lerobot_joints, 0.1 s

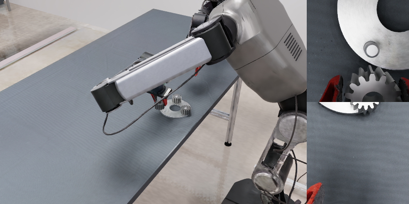R joints 14 138 -31 -34 -79 17, 229 -109 112, 1 34 -94, 100 -2 1, 62. L joints -10 139 -40 35 76 -7, 249 112 69, -1 -33 -94, -100 2 0, 41. Camera -337 1118 874, 43 -70 -57, -85 -53 0
{"right_j1.pos": 14.2, "right_j2.pos": 138.0, "right_j3.pos": -31.2, "right_j4.pos": -34.1, "right_j5.pos": -79.0, "right_j6.pos": 17.3, "right_grip.pos": 63, "left_j1.pos": -10.2, "left_j2.pos": 138.7, "left_j3.pos": -39.8, "left_j4.pos": 35.0, "left_j5.pos": 75.7, "left_j6.pos": -7.1, "left_grip.pos": 41}

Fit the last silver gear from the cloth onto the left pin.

{"right_j1.pos": 14.2, "right_j2.pos": 138.0, "right_j3.pos": -31.2, "right_j4.pos": -34.1, "right_j5.pos": -79.0, "right_j6.pos": 17.3, "right_grip.pos": 64, "left_j1.pos": -9.6, "left_j2.pos": 142.0, "left_j3.pos": -40.6, "left_j4.pos": 35.9, "left_j5.pos": 77.1, "left_j6.pos": -9.0, "left_grip.pos": 28}
